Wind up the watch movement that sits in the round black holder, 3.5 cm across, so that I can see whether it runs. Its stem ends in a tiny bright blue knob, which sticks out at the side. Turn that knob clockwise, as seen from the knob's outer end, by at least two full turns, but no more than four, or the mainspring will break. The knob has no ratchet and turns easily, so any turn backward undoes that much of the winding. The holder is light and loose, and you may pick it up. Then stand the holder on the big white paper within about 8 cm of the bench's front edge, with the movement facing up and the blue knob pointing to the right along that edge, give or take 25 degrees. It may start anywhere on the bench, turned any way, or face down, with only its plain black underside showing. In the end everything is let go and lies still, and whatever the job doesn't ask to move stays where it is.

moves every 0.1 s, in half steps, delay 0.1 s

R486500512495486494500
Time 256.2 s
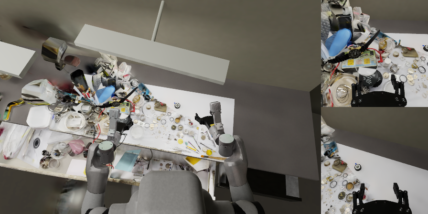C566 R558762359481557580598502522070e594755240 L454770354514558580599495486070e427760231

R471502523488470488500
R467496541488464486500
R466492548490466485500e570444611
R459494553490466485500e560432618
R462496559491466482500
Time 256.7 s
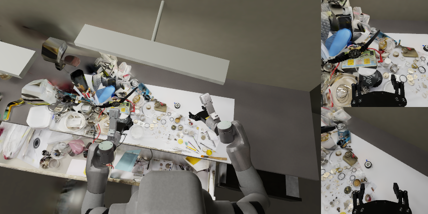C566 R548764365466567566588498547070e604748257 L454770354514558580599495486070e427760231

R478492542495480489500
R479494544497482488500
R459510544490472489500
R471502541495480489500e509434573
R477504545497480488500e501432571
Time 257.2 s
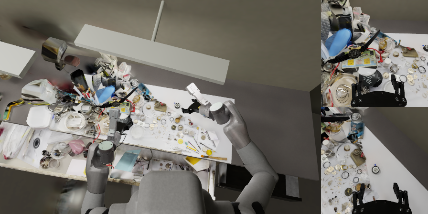C566 R538766375459576551574496567070e609734279 L454770354514558580599495486070e427760231

R467524545491472487500
R479516539495480489500
R479520535496480491500
R476538528490474489500
R484532521493480490500
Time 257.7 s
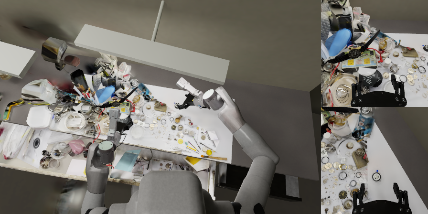C566 R531773382456582536558495581070e605721293 L454770354514558580599495486070e427760231

R489522519496482491500
R494530510494480492500
R494530510494482492500
R495522509495486494500
R495518504495488494500
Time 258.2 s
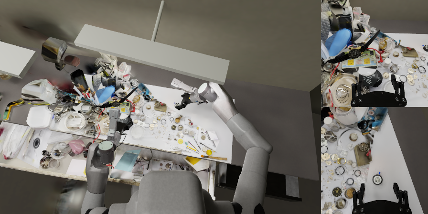C566 R528781385457587523543497590070e597715302 L454770354514558580599495486070e427760231

R499514503496488495500
R499512503496488495500
R499514503497490495500
R496514502497488495500
R498514501496488495500
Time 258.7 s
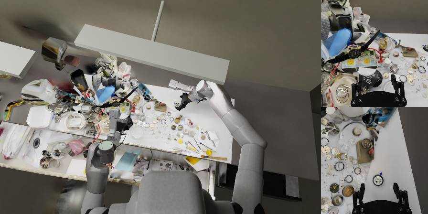C566 R528785385458590515533499594070e591712305 L454770354514558580599495486070e427760231

R499506503498494496500
hold
hold
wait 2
R493510504500500500492
R487518504500500500492
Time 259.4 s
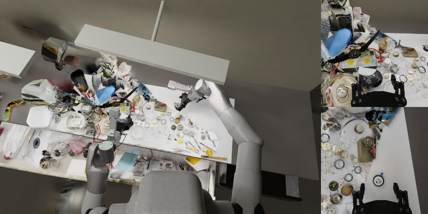C566 R528787385459590513529500596069e588712307 L454770354514558580599495486070e427760231

R488526503499500498484
R492530502497500499486
R496526500498502501490
R498522496
R498518496
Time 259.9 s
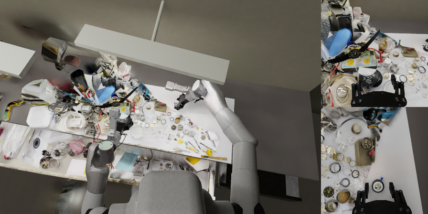C566 R526792387460591513529500596051e583713308 L454770354514558580599495486070e427760231

R497516499
R497516499
R499512498
R501510497
R502510499
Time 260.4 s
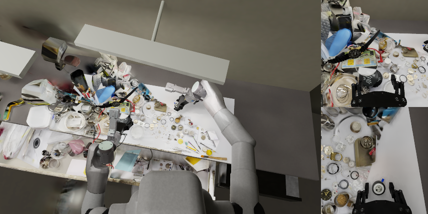C566 R525795386459591513530500596050e582715307 L454770354514558580599495486070e427760231

R502508499500500500492
R499506498500500500492
R501504497500500500484
R501504497500500500484
R502504499500500500484
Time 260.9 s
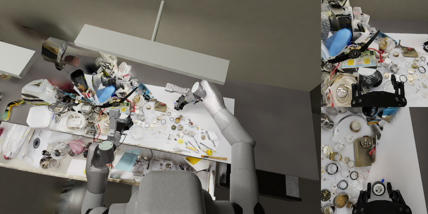C566 R525795386459590513529500596037e581715307 L454770354514558580599495486070e427760231

R502504499498500501484
R504504498498500501492
R502504499499500498492
R502502499499500498492
hold
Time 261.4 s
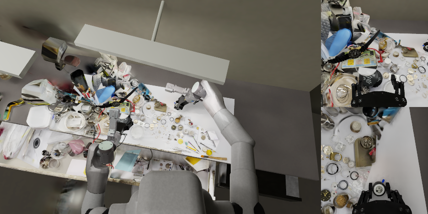C566 R525796386459590512529500596033e581715307 L454770354514558580599495486070e427760231

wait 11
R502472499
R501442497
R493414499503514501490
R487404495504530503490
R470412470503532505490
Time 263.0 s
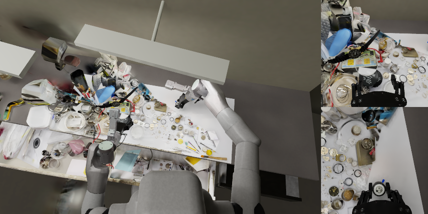C566 R526786385463592515537500593033e587713307 L454770354514558580599495486070e427760231

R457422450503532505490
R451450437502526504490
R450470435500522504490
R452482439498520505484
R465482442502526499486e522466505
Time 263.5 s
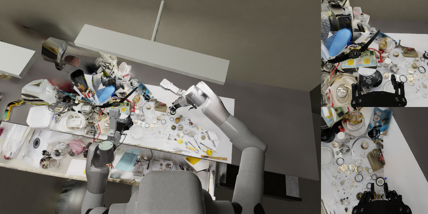C566 R516773374465590524559501581021e594717302 L454770354514558580599495486070e427760231

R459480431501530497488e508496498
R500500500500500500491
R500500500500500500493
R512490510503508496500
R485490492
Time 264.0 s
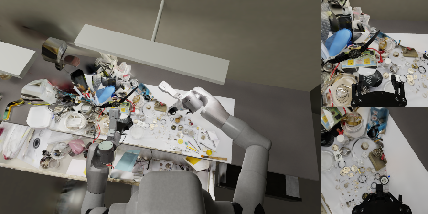C566 R515773371469591529566499575000e596712303 L454770354514558580599495486070e427760231

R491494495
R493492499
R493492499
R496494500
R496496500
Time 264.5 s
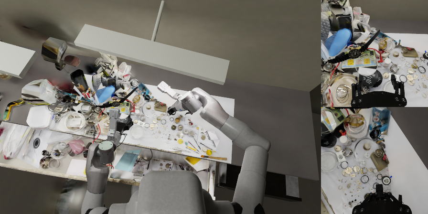C566 R513772370468590528566500575000e597714302 L454770354514558580599495486070e427760231

R498496501
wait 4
R512490492513494509524
R526482485527488518524
R551486473528486517519 L521500507496500502500
R558486465528486517500e603472429 L544498512492502502500
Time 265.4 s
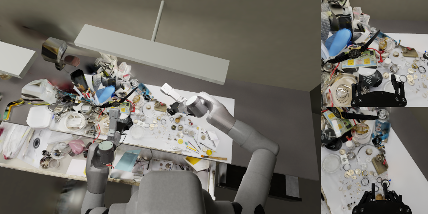C566 R514768369457582538561496579022e606712297 L454771354513559580599496487070e428760232

R560480459528486517500e596468419 L568492520492504502500e530512561
R564480458527486514500 L572490525492502502500e510502571
R545492469515492508500 L551492517
R541498466512494507500 L547492519497504504500
R540486458520490513500 L559498520495502503500
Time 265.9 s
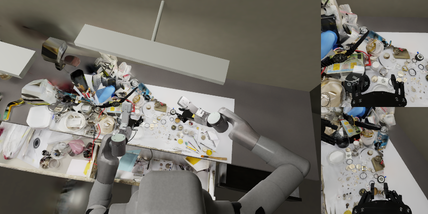C566 R525761361441565548553486584023e625706280 L467770358513565575599497486070e433762244

R542492459516492510500 L563494520494504501500
R543498457515492508500 L563496520494504501500e518492556
R540492454519490511500 L565496524495502504500
R542498453517492512500 L571496523496502502500
R539500452516492510500 L573498522496504500500
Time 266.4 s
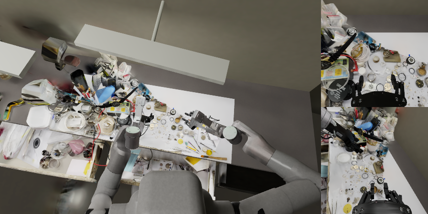C566 R533755351429547553547475585023e634701264 L482770363512569571599498485070e439761257

R535498449516490510500 L573502522494502501500e539486552
R534498450517490512500 L573500522492502502500e535482554
R534500450517492512500 L571502523495504503500
R534504450517492512500 L572504525495504503500
R531504454516492510500 L568508520495502503500
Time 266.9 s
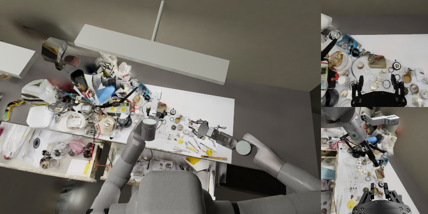C566 R539751339419527552542465584023e638695253 L500772368513574566599498483070e449758269

R528506457517492512500 L568512520494502501500e524472549
R525502456520490513500 L568520520492502502500e515468553
R522508463516492510500 L548516521496502506500
R518508469514494511500 L543520515495502504500
R514506473514492511500 L537528511495502503500
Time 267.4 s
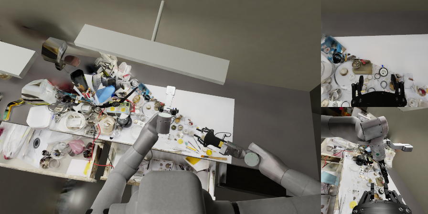C566 R544749328412508548539455580023e639693250 L515776372512578562598499482070e456752279

R511508477513492509500 L531526509494502501500e493472537
R509508482510494506500 L524520508e484472537
R505508488 L503514512499500507500
R503508496 L504518505
R502506499 L507516501498502501500e485484519
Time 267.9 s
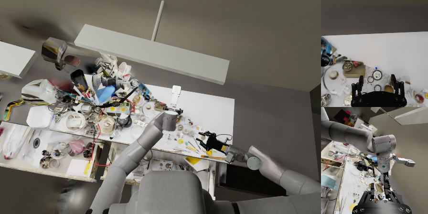C566 R546749324410499543538450578023e638695251 L520782374511580559598500481070e456747285

R502506499 L504514500497502499500e480480523
R501504497 L495510507
R501504497 L500512504497500504500
L503514501
L504506500e490484516
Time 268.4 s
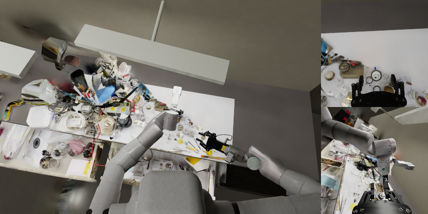C566 R546749324410499543538450578023e638695251 L521786374511582556598500481070e454745287

Le487486515
L492498506
L497500504
hold
hold
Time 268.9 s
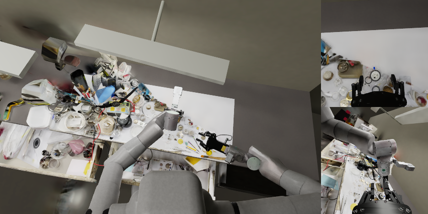C566 R546749324410499543538450578023e638695251 L522786374511582556598500480070e453743289

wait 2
L498510505500500500492
L495518509500500500492
L495526507500500500484
L494524505500500500484
L495522503498500501489e491490509
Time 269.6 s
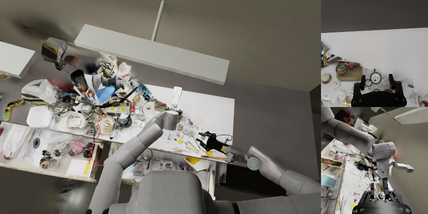C566 R546750324410499543538450578023e638695251 L522790376512582557598500480053e453742290

L496518500e491490509
L495514503
L496516502
L496516502
L497514499
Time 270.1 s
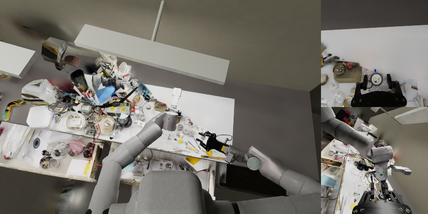C566 R546750324410499543538450578023e638695251 L521794376512582556598500480049e452741290

L499512498
L499508498500500500492e494492505
L499506498500500500492e494492505
L495500503501500502484
L498500501500500500484
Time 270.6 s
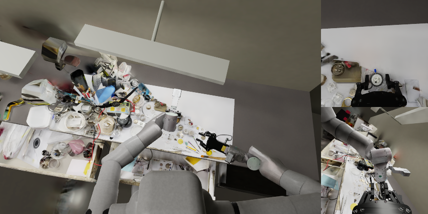C566 R546750324410499543538450578023e638695251 L521795376512582556598500480041e451741291

L497500499500500500484
L497500499500500500484
L499500498500500500492
L500502500498500501492
L500502500498500501492
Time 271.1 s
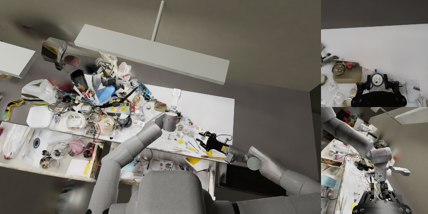C566 R546750324410499543538450578023e638695251 L521795376512582556598500480033e451741291

hold
hold
hold
R500500500543502479500 L499490498
R501502502581502460500 L499478498
R501494502564500471500 L501480502
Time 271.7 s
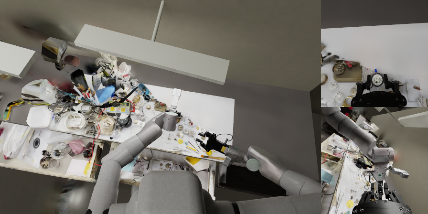C566 R546751324410500544533434568023e638695251 L521795376511582555598500480033e451740291

R501492502574500468500 L498476501502512499490
R499496503592502457500 L496468497502526499490
R498494501600502453500 L492458497503534501490
R498494501600500453500 L489456496503536501490
R501494502600500453500 L488454493503538501490e436450525
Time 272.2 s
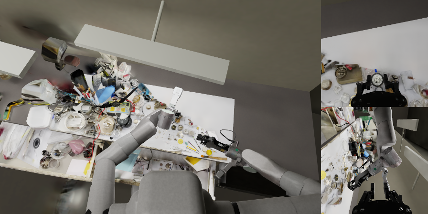C566 R546751324410500543499400496023e638695250 L521788374523582552592499461033e443737293

R499494503600502453500 L483454493503538501490e434440525
R499494503598502454500 L478450491504536503490
R498498501598502454500 L476450487504536503490
R501498502600502453500 L478452482503538501490
R500498500598502454500 L474454479501538502490e442416513
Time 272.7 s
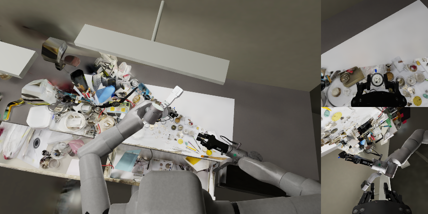C566 R546750324410499543462454420023e639695250 L519777369540582541573499432033e429724297

R488498503555502475500 L471454476501536502490e444410509
R478498504513500496500 L465452479504536505490
R464498500 L467458474504538503490
R458498501 L468460471503538501490
R452498501e495530504 L465464470503536501490
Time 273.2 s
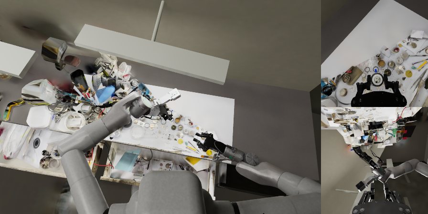C566 R542751324410500544457489410023e638697251 L513766361552582525545499410033e417706298

R449498500e494534505 L466464468503536501490
R447504497 L465468466501538502490
R445504498 L465472466501538502490
R442496504 L466476468503536501490
R440494505 L466478468503536501490
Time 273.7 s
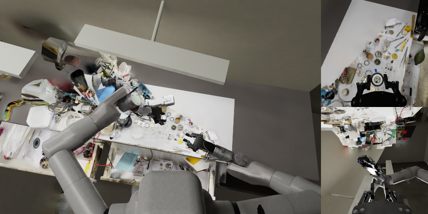C566 R530752324410500544457489410023e636704254 L506758351557582506511499401033e410694295

R438492506 L466482468501536502490
R439494508 L468484467501536502490
R442494508 L469488468501538502490
R443492510 L473490471500538500490
R445492511 L474494475500536500490
